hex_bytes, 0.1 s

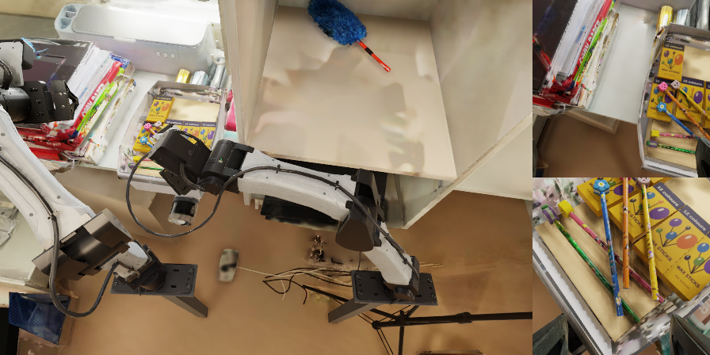R -183 613 386, -44 69 57, 71 -12 69, 67. L -412 441 413, -8 71 70, 99 0 11, 98. Camera 825, 1 87 50, 100 -2 0

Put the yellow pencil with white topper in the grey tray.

7FF8048048008008004DB800800800800800800000
